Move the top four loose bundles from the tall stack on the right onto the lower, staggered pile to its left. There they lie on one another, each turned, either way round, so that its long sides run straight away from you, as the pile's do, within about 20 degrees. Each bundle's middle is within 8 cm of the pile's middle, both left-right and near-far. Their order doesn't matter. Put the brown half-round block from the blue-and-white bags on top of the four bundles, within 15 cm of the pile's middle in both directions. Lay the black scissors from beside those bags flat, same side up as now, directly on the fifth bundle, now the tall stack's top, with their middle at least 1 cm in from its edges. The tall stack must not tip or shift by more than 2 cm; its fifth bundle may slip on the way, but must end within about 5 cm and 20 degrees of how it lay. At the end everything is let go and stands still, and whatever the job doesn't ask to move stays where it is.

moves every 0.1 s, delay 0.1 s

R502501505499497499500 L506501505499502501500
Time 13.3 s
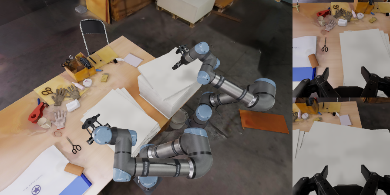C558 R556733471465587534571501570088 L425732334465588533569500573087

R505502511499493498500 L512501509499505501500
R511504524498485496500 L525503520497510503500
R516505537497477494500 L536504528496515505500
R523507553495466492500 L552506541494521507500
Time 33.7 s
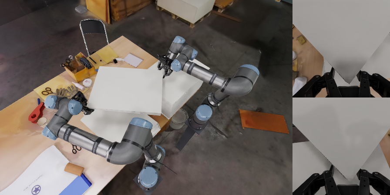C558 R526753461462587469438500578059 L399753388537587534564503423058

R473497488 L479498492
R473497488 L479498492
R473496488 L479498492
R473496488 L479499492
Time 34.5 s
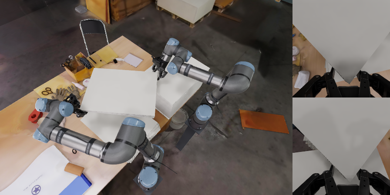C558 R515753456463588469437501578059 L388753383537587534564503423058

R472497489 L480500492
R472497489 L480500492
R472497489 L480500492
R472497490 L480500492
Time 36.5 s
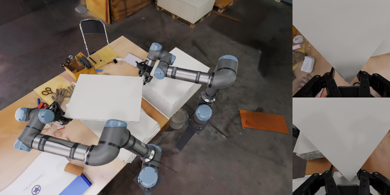C558 R488758448466588468436503576059 L361760373537586534565503424058

R477504489 L482510495
R480506488500499499500 L484512497
R484507487499500498500 L486514498
R486509486 L487517500501501500500
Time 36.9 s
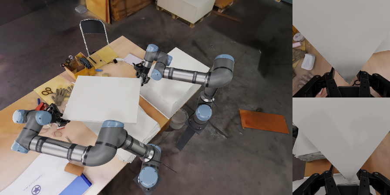C558 R483761446468589468435504576059 L357763371537586534565503424058

R488510485499500498500 L488518501
R489511485499500498500 L488519501501502500500
R490512484499500498500 L489519501501503500500
R491513484499500498500 L489520501501503499500
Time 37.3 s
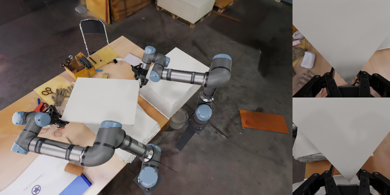C558 R481764444471590468436506576059 L354768371537586534564503423058

R491512484499500498500 L490518501500503499500
R495512483499501498500 L493518503500503499500
R498512483499502498500 L495518504500504500500
R502513482499503498500 L498518505501504500500
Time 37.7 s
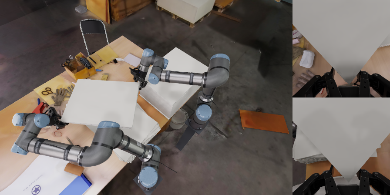C558 R480768441473591467437509577059 L351773370538586533562502422058

R504513481499503499500 L499519507501505500500
R505512481500503499500 L500519507501505500500
R505511480500503499500 L501520507501505499500
R505512480500503499500 L501520507500505499500
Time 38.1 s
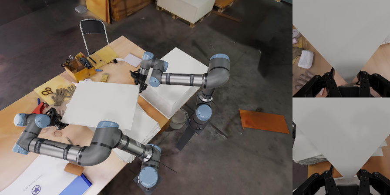C558 R482772437475591468439511579059 L350777371539586532559503420058

R505511481499503499500 L501519507500505499500
R506511481499503500500 L503518508500505499500
R506510480499503500500 L503517508500505499500
R507509480499503501500 L504516509501505500500
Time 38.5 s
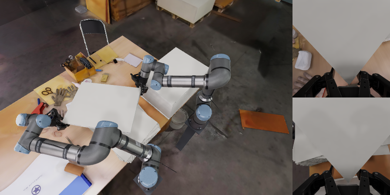C558 R484776433476592468442512581059 L350782372540586530556503417058

R507509480499504501500 L505516508501505500500
R508509480499504501500 L505516509501505499500
R508509480499504501500 L506516508501505499500
R508508480500504501500 L506516508500505499500
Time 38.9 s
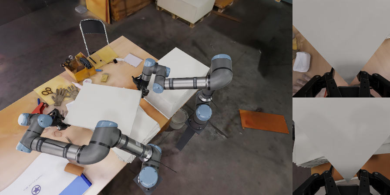C558 R487780429476592469445513582059 L350786374541586529553503415058

R508508480500504501500 L506515508500505499500
R508508480500504501500 L506514508500505499500
R508507480500504501500 L507514508500505499500
R508507480499504501500 L507514508500505499500
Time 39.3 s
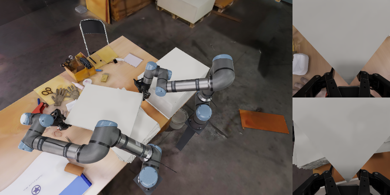C558 R490783425475592470448514584059 L351790375542587527550503413058

R508507480499504501500 L507514508501505499500
R508507479499504501500 L507514508501505499500
R508507479499504501500 L508514508501505499500
R508507479500504501500 L508514508500505499500
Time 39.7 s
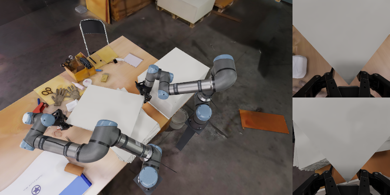C558 R492786420475592470452515586059 L352793376543586526546503411058

R507507480500504502500 L508513508500505499500
R507507480500504502500 L508513508500505499500
R506507480500504502500 L508513507500505499500
R506506479500504502500 L508513507500505499500
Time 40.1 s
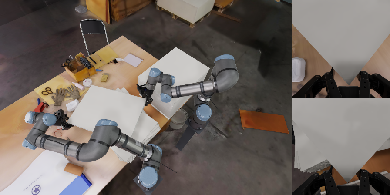C558 R495789416475592471455515588059 L353796377544587524543503410058

R506506479500504502500 L509513507500505499500
R506506479499504502500 L509512507500505499500
R507506479499504502500 L509512507500505499500
R507506479499504502500 L509512508501505499500
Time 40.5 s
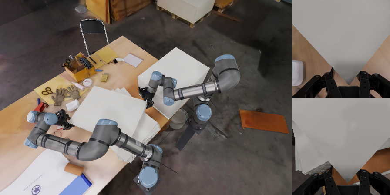C558 R497792412474593472458515590059 L354799378545587522539503408058

R506505479500504503500 L509512508501505499500
R504503483500503503500 L508509506501504499500
R503502484500503503500 L507509506500504499500
R502502485500503503500 L507508505500504499500
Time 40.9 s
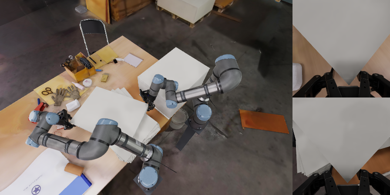C558 R500794407473593473461515591059 L355802380545587521536504407058

R502501485500503502500 L507508505500504499500
R502501486500503502500 L507507505500503499500
R501501486500503502500 L507507504500503499500
R501501487499502502500 L507507504500503498500
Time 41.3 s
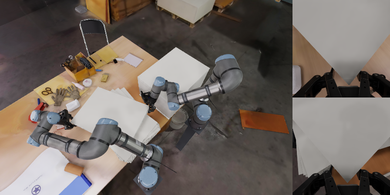C558 R501796404472593474464515592059 L355804380546587519533503406058

R500500488499502502500 L507506504500503498500
R500500489499502502500 L507506504500503498500
R500499490499502502500 L507505504
R500499491500502503500 L507504503
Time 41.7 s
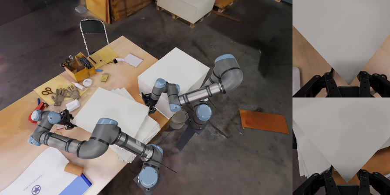C558 R502798402472593474466515593059 L356805381547587519531503405058

R499498492500502503500 L507503503
R499498492 L506503503
R499498493 L506504503500502499500
R498497493 L505503503
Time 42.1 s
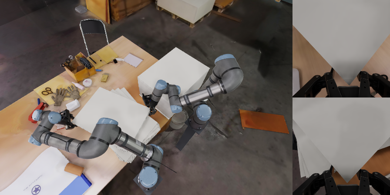C558 R503798400471592475467515593059 L356806381547586518531503405058

R498497494 L505503503
R498497494 L505503502
R498497495499501502500 L505503502
R498497495 L505503502
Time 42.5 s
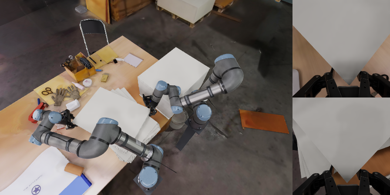C558 R503799399471592475467514593059 L357806382547587518529504404058

R498497495 L505503502
R498497495 L505502502500501499500
R498497495 L505502502
R497497495 L505502502
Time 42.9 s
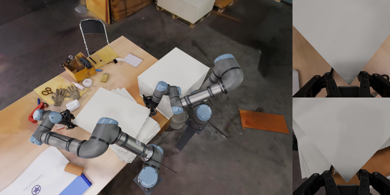C558 R504799398471592475468515594059 L357807382547587517529504404058

R497497495500501502500 L505502502
R497496495 L505502502500502499500
R497496495 L505502502
R497496496 L505502502
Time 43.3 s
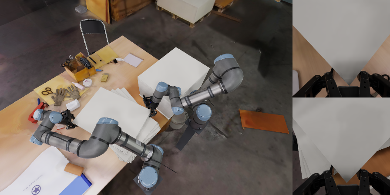C558 R504800398471592476469515594059 L357807382547587517528504404058

R497495497 L505501502
R496495498 L504501502
R496494498 L504500502
R496494498 L504500502
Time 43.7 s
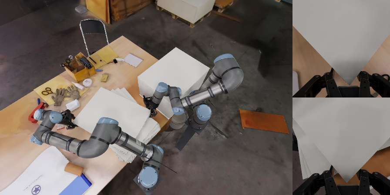C558 R504800397471593476469515594059 L357808382547587517527504404058

R496494498 L504500502
R496494498 L504500501
R496494499 L504500501
R496494499 L504499501
R496494499 L504499501
R496495499 L504499501
R496495499 L504499501
R497495500 L503499501
R498494500 L502500501
R499494501 L501500501
R500494501500500502507 L500500501500500498507
R501495502500500502507 L498499500500500499507
R501496502500500502507 L497499500500500499507
R502496502500500501510 L496499500500500500510
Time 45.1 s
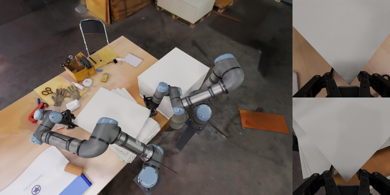C558 R504799398470592476469514594062 L357808382548586516527503404061

R503497502499500501507 L496499499500500500507
R504500502 L496501499
R504500502499500500507 L497501499500500500507
R503500502500500500505 L497501498500500499506
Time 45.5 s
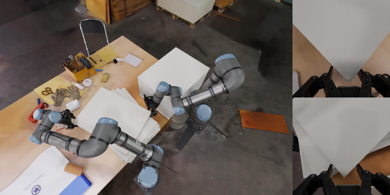C558 R505799398469592476469514594069 L357807382548586516527503404068

R502500502 L498502498
R503500502500500500507 L497502498500500499508
R502501502500500500505 L497501498500500500506
R502501502 L498501499
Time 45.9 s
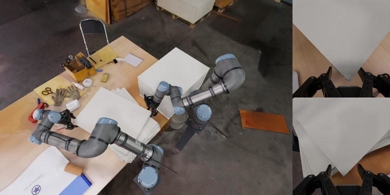C558 R505799398469592476469514594073 L356808382548586516527503404072

R502500501
R501500501
hold
hold
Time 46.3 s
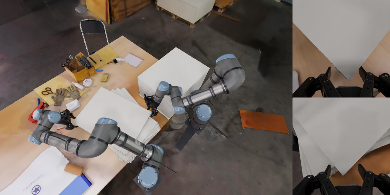C558 R505799399469592475469515594076 L356808382548586516527503404076

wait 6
R499493500 L499494499
R499486500 L497489498
R498466503 L493475496500500500507
R496448505 L488462494500500500507
R494426514 L487459478500503503510
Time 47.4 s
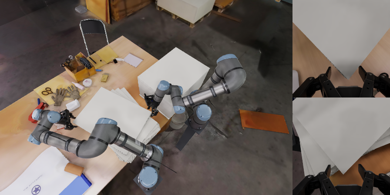C558 R505794399469592476469515594076 L355804381548586516527503404076

R492409523 L488461462499505506510
R495398534 L495478442498510510506
R498392542 L501490426497513514500
R512399556 L507504415497515516500
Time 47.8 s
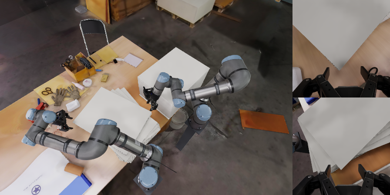C558 R503773405469592476469515594076 L352796371544589513522504402086

R526408568 L510513408496517517500
R544428579 L512517405496517518500
R557446587 L513519404496518518500
R568463591 L514520403496518518500
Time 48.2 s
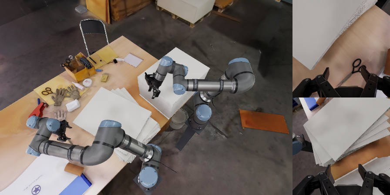C558 R510753422469592476469515594076 L354799349532595505508503400085

R574474592 L514521403496518518500
R578481593 L514521403496518518500
R580485593 L514521403496518518500
R581486593 L514521404496518518495
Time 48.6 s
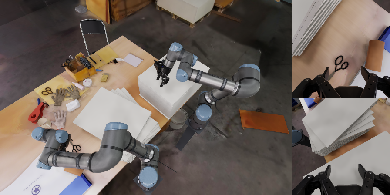C558 R528746444469592476469514594076 L357804326518598499492500400085

R581488594 L514521404496518518495
R578489590 L513525413496516516494
R574490586 L512529422496514515490
R563491572 L509532445497510511500
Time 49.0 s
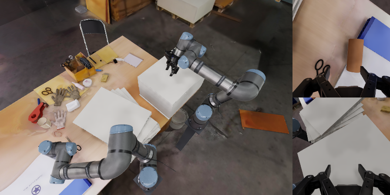C558 R547744466469592476469514594076 L360810304503600495479495402080

R552493559 L506534464498507507500
R535495540 L503526481499504504500
R522497525 L502518491
R511498513 L501512496
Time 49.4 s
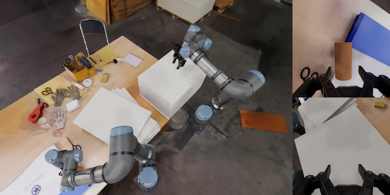C558 R559742479469592476469515594076 L361817296496600493474492404075

R505499507 L500507498
R502499503 L500504499
R501500502 L500503499
hold
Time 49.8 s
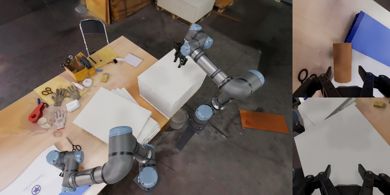C558 R560742481469592475469515594076 L361818295496600493473492404075

hold
hold
hold
hold
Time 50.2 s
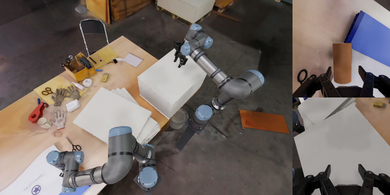C558 R560742481469592475469515594076 L361819295496600493473492404075

hold
L501505501
L501510502
L502520502
L502527503
L501529502
L501528501
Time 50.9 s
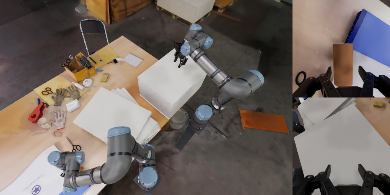C558 R560742481469592475469515594076 L362823295496600493473492404075

L500524500
L500520500
L500514500
L500509500
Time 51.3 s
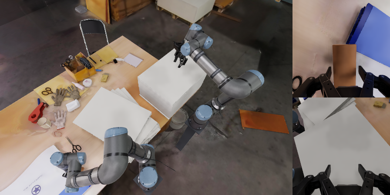C558 R560742481469592475469515594076 L362829295496600493473492404075

L500505500500501500460
L499503500500501500460
L499501500500500500460
L500500500
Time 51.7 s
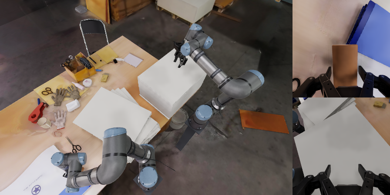C558 R560742481469592475469515594076 L362831295496600493473492404067

L500499500500500500460
L500499500500500500460
L500499500500500500460
L500499500500500500460
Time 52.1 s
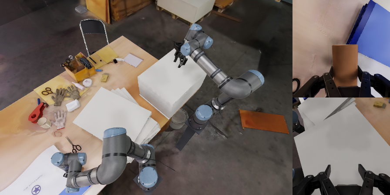C558 R560742481469592475469515594076 L362831295496600493473492404063

L500493500
L500488500
L501471501
L500455502
L507438512502500500490
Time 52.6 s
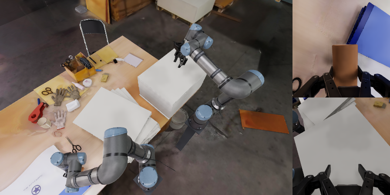C558 R560742481469592475469515594076 L362827295497600493473492404063

L514425521503500499490
L523416533505500498490
L530411541506500497490
L536411549506500497490
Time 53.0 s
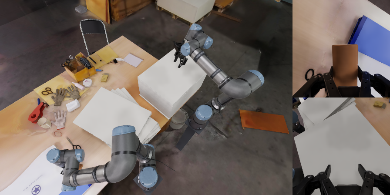C558 R560742481469592475469515594076 L366810301498600496473496404063

L540413554507500497490
L547422562506500497490
L552431569506500498490
L558449576504500498490
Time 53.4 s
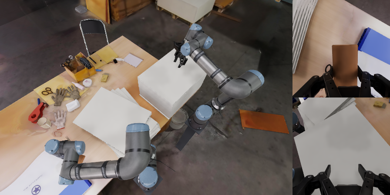C558 R560742481469592475469515594076 L376790314501600501473502404063

L562463581503500499490
L564479585
L566490587
L568498587
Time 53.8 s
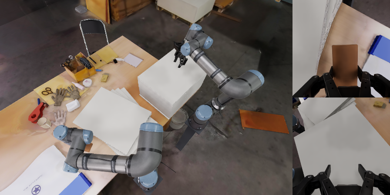C558 R560742481469592475469515594076 L390782333502600504473504404063

L568502588
L568505588
L568506588
L567507587
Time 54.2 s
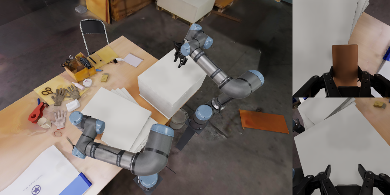C558 R560742481469592475469515594076 L406782354502600504473504404063

L566508585
L557516573
L548523561
L533529542
